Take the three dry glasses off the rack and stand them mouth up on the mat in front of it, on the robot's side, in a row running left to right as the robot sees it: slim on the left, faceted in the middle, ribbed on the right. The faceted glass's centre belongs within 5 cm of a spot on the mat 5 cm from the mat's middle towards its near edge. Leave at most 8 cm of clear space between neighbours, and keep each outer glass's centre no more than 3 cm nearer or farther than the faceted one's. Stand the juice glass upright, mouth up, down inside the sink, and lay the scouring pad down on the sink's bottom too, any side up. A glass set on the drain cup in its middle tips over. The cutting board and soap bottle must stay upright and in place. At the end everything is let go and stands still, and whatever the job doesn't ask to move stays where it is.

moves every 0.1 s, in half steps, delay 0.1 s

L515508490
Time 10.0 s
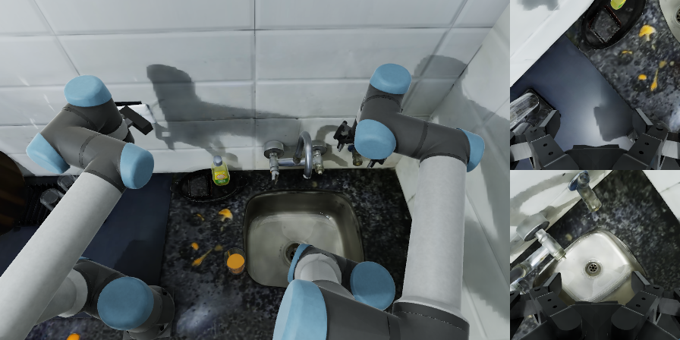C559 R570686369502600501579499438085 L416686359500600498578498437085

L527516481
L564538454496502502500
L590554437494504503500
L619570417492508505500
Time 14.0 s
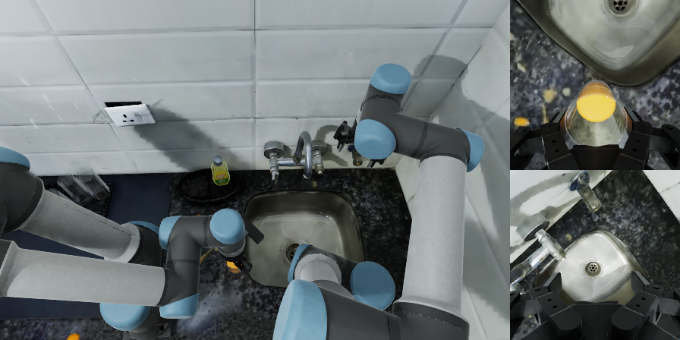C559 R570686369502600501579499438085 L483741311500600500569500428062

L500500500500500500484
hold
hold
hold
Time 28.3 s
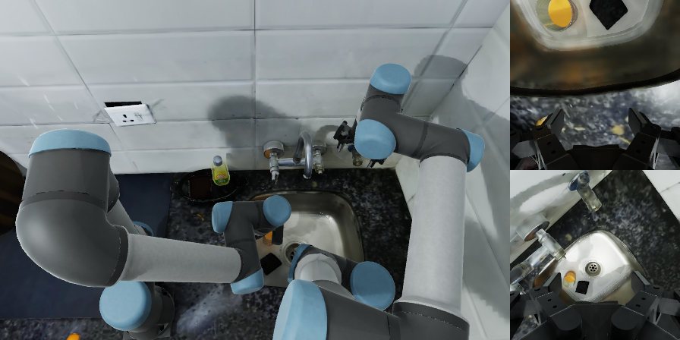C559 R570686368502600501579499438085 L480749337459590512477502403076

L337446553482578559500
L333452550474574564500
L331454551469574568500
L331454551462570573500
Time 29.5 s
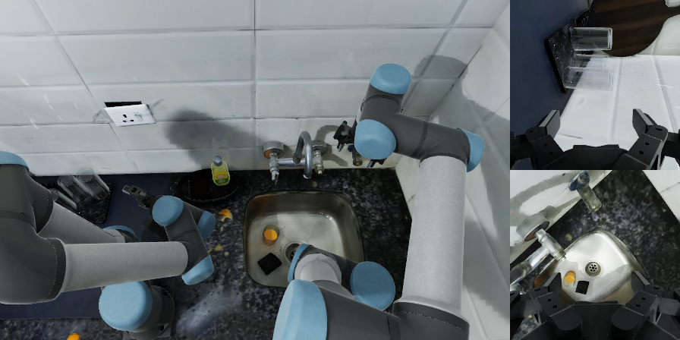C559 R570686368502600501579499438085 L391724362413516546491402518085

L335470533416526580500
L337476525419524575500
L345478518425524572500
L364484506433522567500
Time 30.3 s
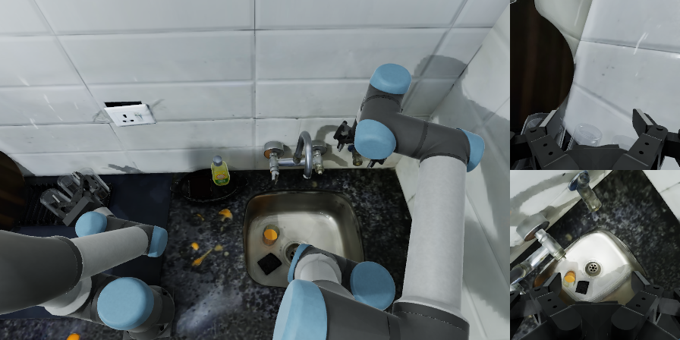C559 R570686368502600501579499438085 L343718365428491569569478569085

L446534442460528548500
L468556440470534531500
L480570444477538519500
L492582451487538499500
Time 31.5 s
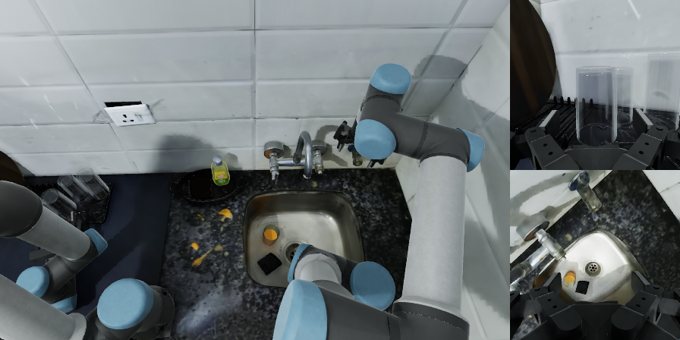C559 R570686368502600501579499438085 L334743350466500594594500534085

hold
L498504508
L494508518
L487514539
L481518552
L480514553
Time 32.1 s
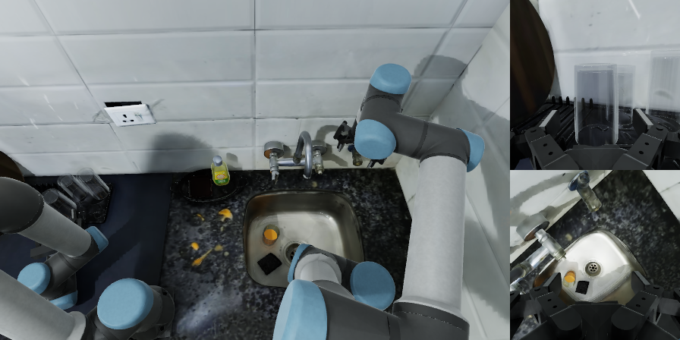C559 R570686368502600501579499438085 L332745356466500594594500534085

L485508545
L491502532
L493502524
L494502515
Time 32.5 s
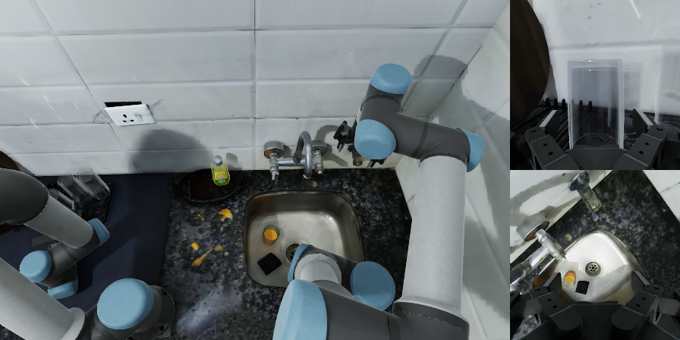C559 R570686368502600501579499438085 L330746362466500594594500534085

L496502511
L499500506500500500461
L501498503500500500461
L500498500500500500463
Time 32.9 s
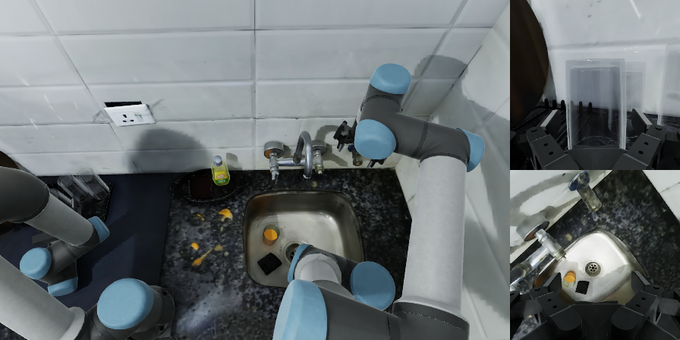C559 R570686368502600501579499438085 L329746363466500594594500534069

L500498500500500500477
L500498500500500500484
L500498500500500500484
L501488498500500500484
L502476497
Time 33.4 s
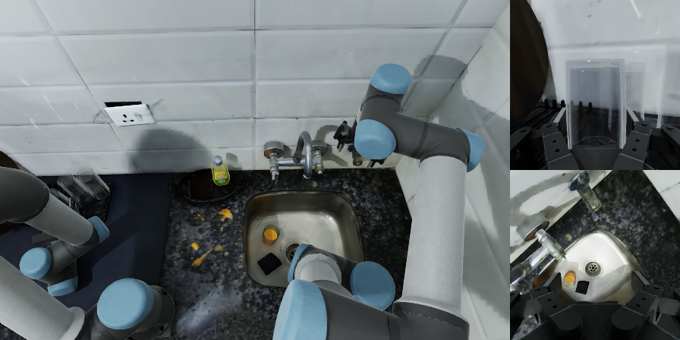C559 R570686368502600501579499438085 L329746363466500594594500534063

L504458489503502490490
L507448481507502481490
L511456469516502454490
L514470464520500435490
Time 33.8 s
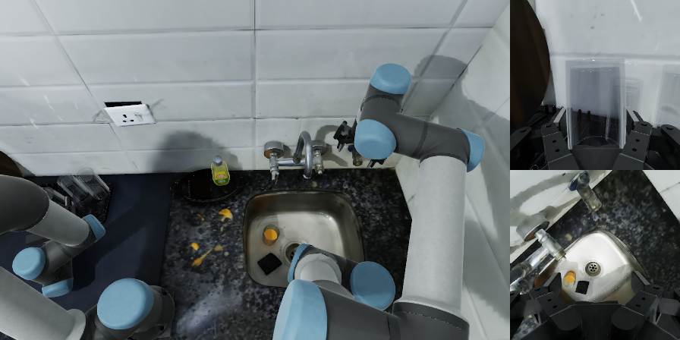C559 R570686368502600501579499438085 L330738361467501595594488532063

L517486455530500406490
L519488451532500394490
L520492447537500382490
L520490447536500384490
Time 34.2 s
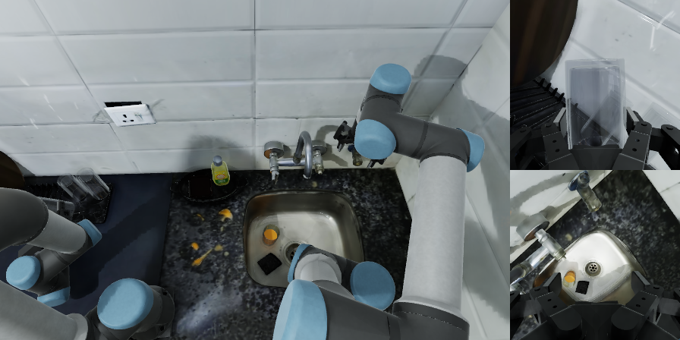C559 R570686368502600501579499438085 L334736352469503595566429524063

L520492447536498384490
L522494448534496383490
L520496449534496383490
L522496448534494383490
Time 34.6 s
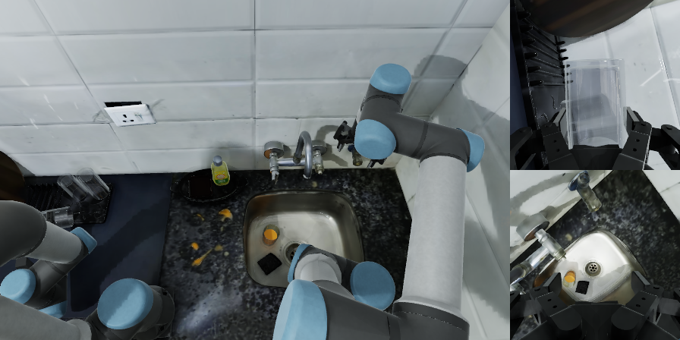C559 R570686368502600501579499438085 L337735343470505595499400505063

L520494449536494384490
L522494448534492383490
L520496449534492383490
L519496448533490385490
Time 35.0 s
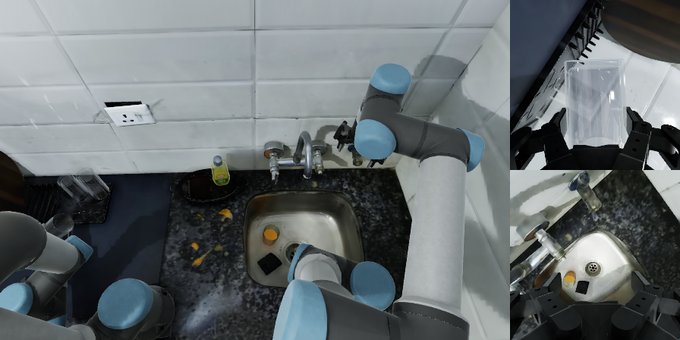C559 R570686368502600501579499438085 L341734334470507595433428484063

L517498455532490394490
L516498456530490402490
L515506467523492425490
L511510474517494443490
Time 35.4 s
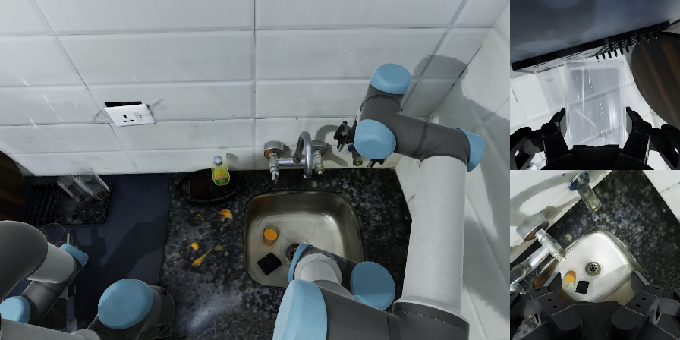C559 R570686368502600501579499438085 L344734326469509595406485470063

L507520488510496471490
L504524493506498482490
L502518497
L501508498
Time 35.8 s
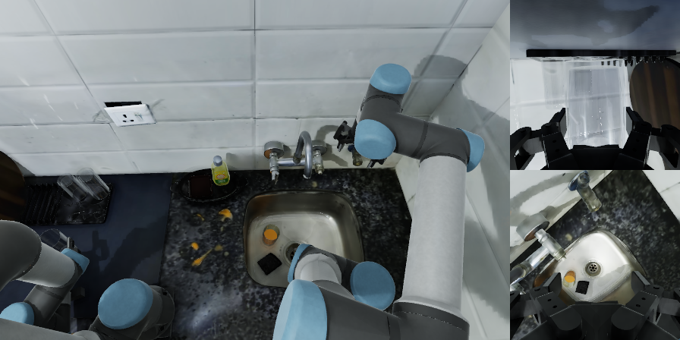C559 R570686368502600501579499438085 L344738325468509594405500468063

hold
hold
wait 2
L500506500
L500514500
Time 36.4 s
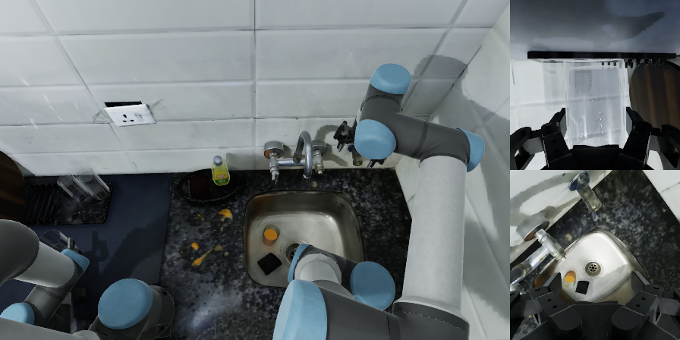C559 R570686368502600501579499438085 L344738325468509594405500468063

L501520498
L501522498
L501516498
L500512500
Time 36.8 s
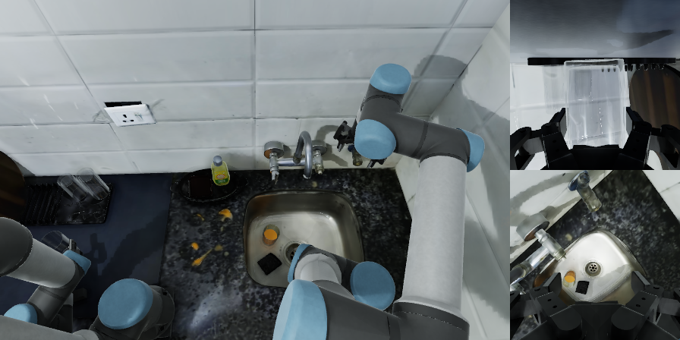C559 R570686368502600501579499438085 L344742325468509594405500468063

L501506498500500500517
L501504498500500500517
L503502499500500500517
L502500501500500500510
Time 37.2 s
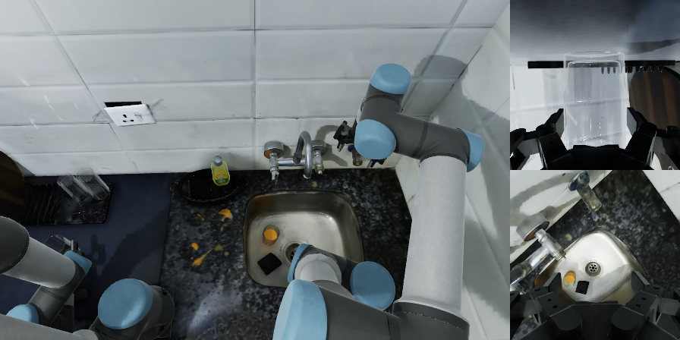C559 R570686368502600501579499438085 L344742325468509594405500468080

hold
hold
hold
L501488494
L503474488
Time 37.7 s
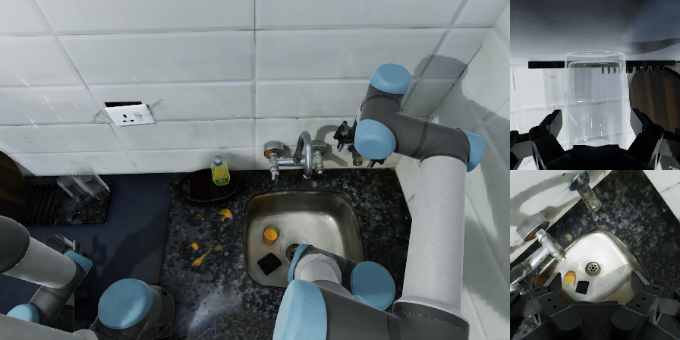C559 R570686368502600501579499438085 L345742324468509594405500468080

L509458468496496507500
L513452454492494514500
L520460442484488523500
L523474441481486528500
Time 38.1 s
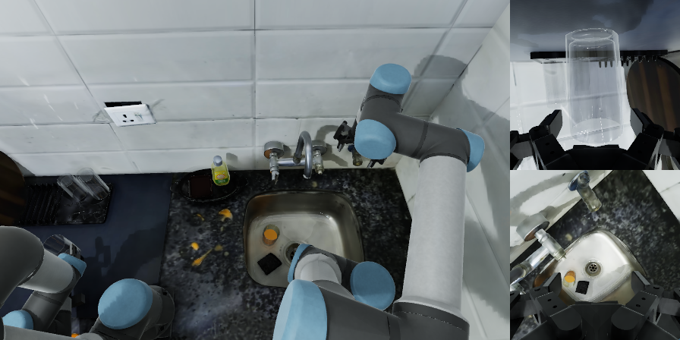C559 R570686368502600501579499438085 L347735317464511593407493465080

L518476469484490523500
L509470496491494516500
L499448548505504499500
L495434580513508489500
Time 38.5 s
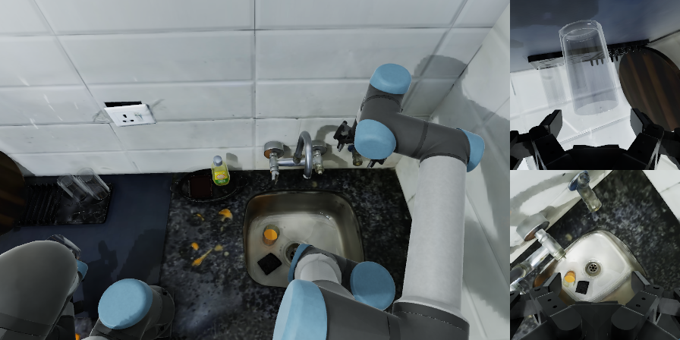C559 R570686368502600501579499438085 L349729315459513590410481462080

L493420621527512465500
L498420638535512449500
L505436642543508423500
L508452632543504411500
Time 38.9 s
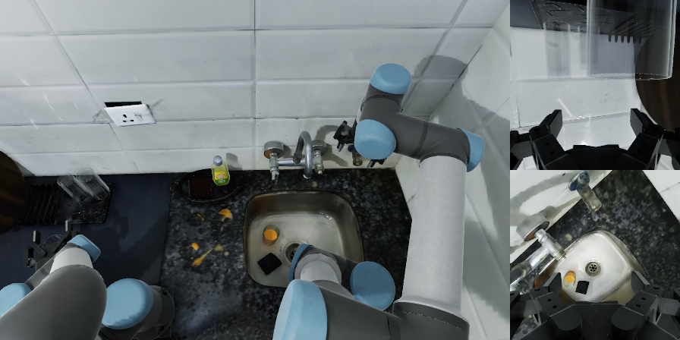C559 R570686368502600501579499438085 L349716338468505595407515468080

L513476612541496399500
L514488599538492392500
L517506577533486389500
L519514567529482387500
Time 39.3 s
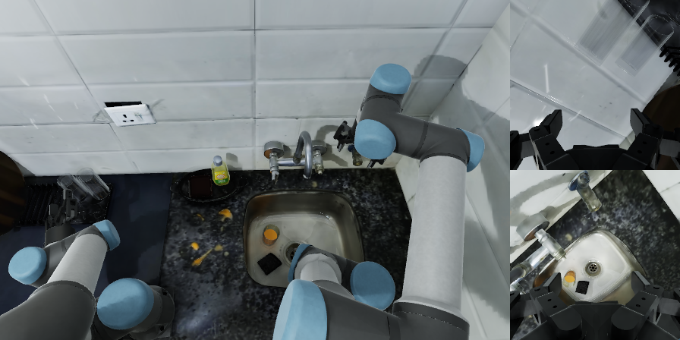C559 R570686368502600501579499438085 L351714357466504594440576475080

L520526549525476390500
L520532542525472387500
L519542527523464390500
L517546522523460390500
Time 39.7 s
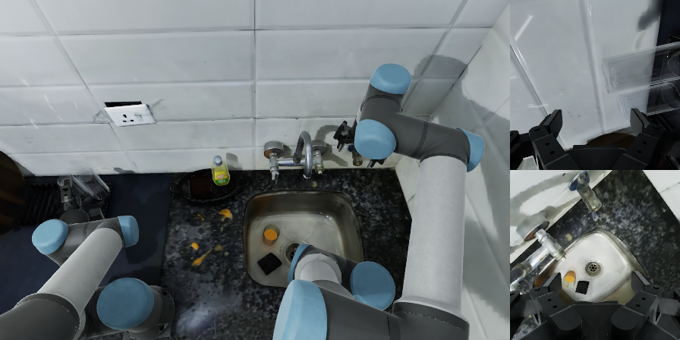C559 R570686369502600501579499438085 L354720364457517589508599485080

L515552514525456399500
L512556514529452403500
L514554515536450415500
L516550521544450421500
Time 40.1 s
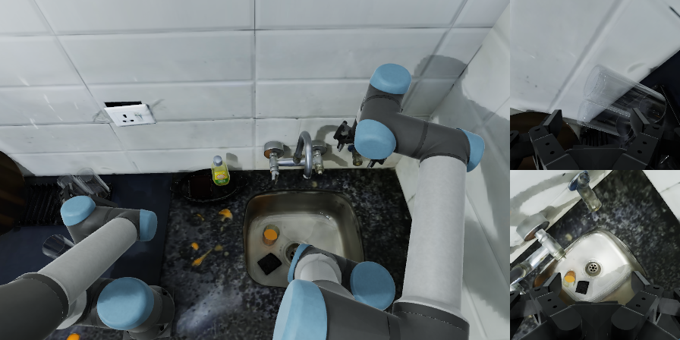C559 R570686369502600501579499438085 L357730367448532579565575512080

L523534528561458440500
L530522532573462455500
L534514520577470471500
L535516507575474475500
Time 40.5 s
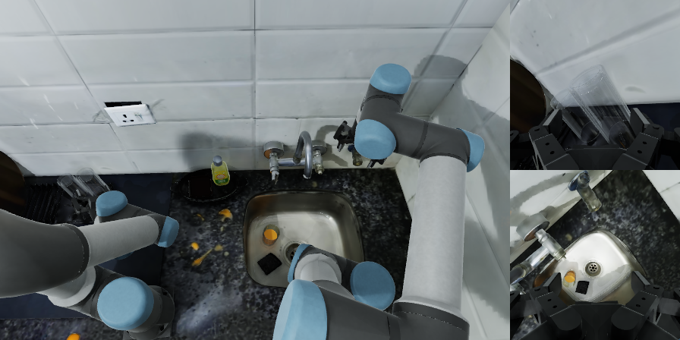C559 R570686369502600501579499438085 L362734372437518576576537554080

L528522491561480480500
L523528488549482480500
L511530490530486485500
L503530495521490487500
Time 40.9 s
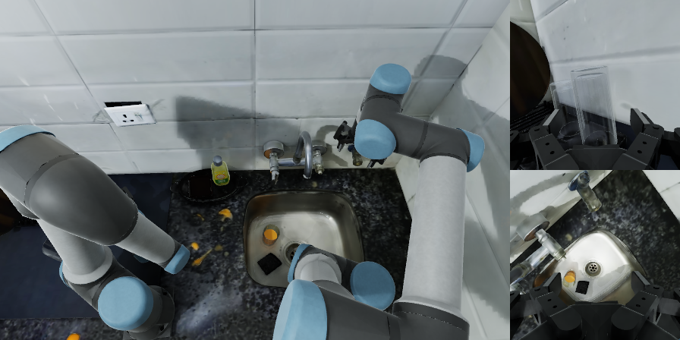C559 R570686369502600501579499438085 L366739370429501571571506570080

L493522500511494493500
L489514507506498497500
L491504507
L495502504
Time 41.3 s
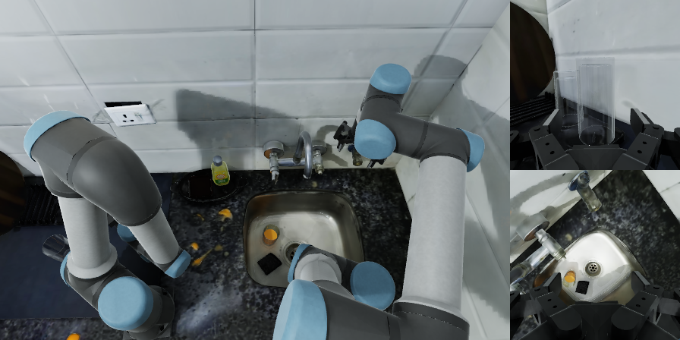C559 R570686369502600501579499438085 L364742371428500569569500572080

hold
hold
hold
hold
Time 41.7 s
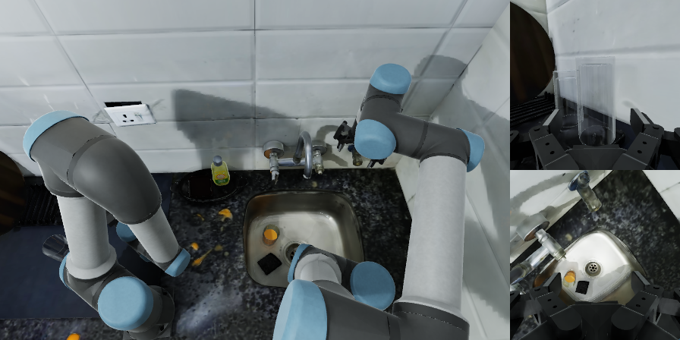C559 R570686369502600501579499438085 L364742371428500569569500572080

L494504506
L487508513
L470514527
L460516537
L457514537
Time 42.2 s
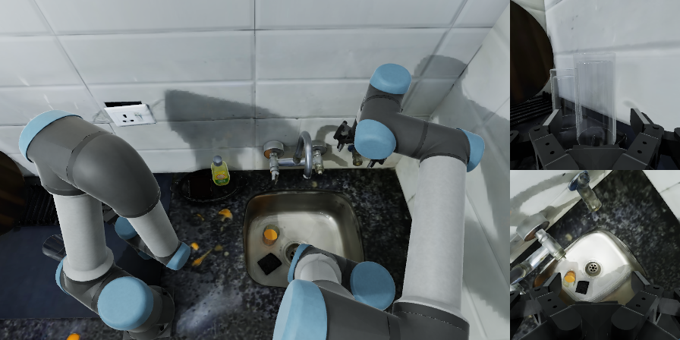C559 R570686369502600501579499438085 L360744375428500569569500572080

L465508533
L476504521
L481502517
L489500510
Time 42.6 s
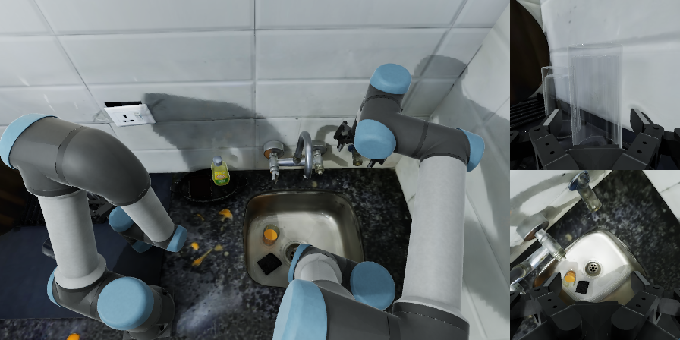C559 R570686369502600501579499438085 L355745379428500569569500572080

L490500508
L496500502501500498460
L497498501501500498460
L500498500500500500462
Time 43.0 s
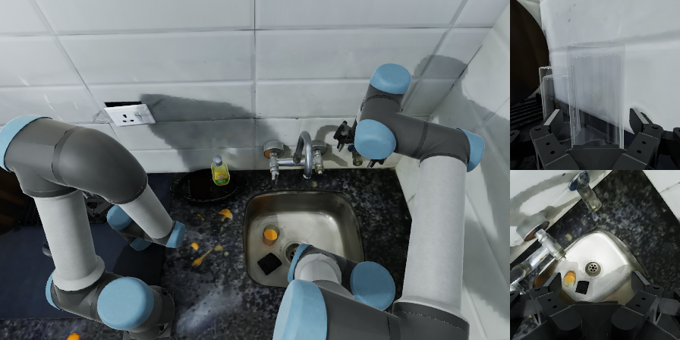C559 R570686369502600501579499438085 L354745380428500569569500572064

L500498500500500500476
L500500500500500500483
L500500500500500500483
L500498500500500500483
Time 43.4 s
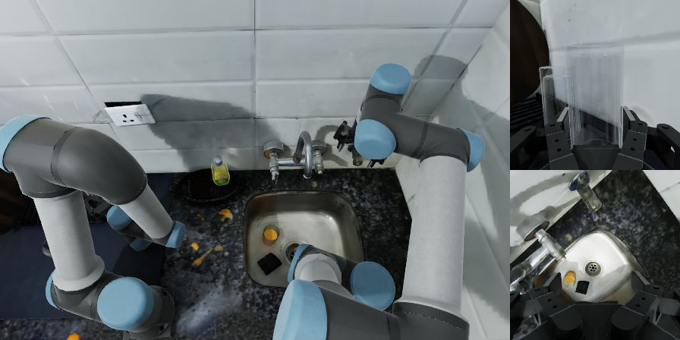C559 R570686369502600501579499438085 L354745380428500569569500572057

hold
hold
hold
hold
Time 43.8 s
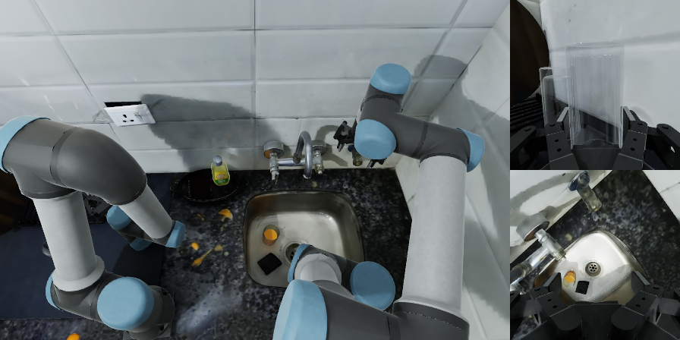C559 R570686369502600501579499438085 L354745380428500569569500572057

L503490499
L504480498
L505462491494496506490
L506452485488494512490
L506456474469484526490
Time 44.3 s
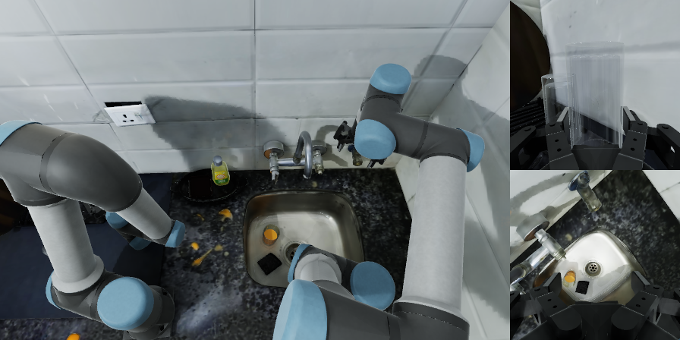C559 R570686369502600501579499438085 L355739379426500568568505574057

L502468464455476536490
L502480450431464550490
L502486441418458556490
L506488443416458548490
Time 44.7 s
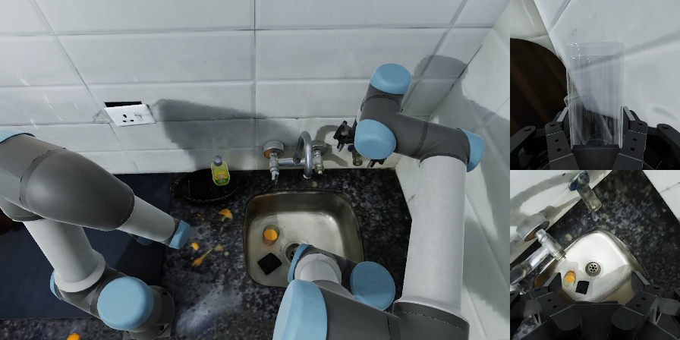C559 R570686369502600501579499438085 L355735371414501552545549574057

L505494459438470531490
L508492456434466529490
L510494443417460527490
L516488430397452532490
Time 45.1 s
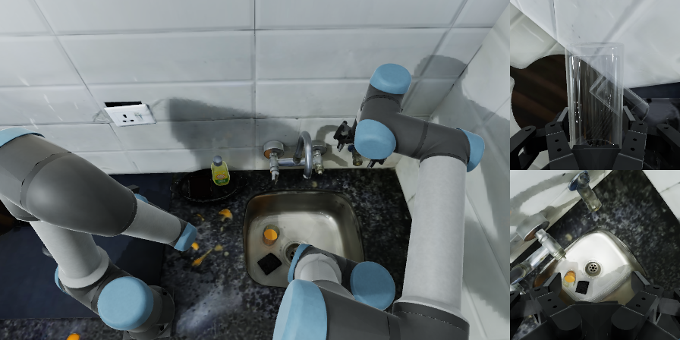C559 R570686369502600501579499438085 L356733362405500530515585550057

L518494427393452520490
L521492429391452515490
L525494426391450503490
L527492426391450496490
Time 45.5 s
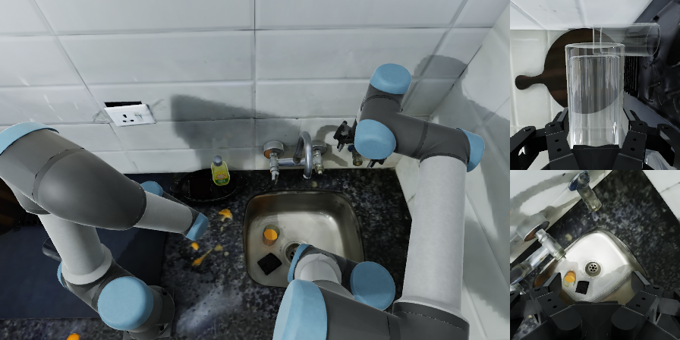C559 R570686369502600501579499438085 L359732348400500499500599486057

L532494426393450485490
L535494425394452479490
L539494426395452469490
L539494426397452462490
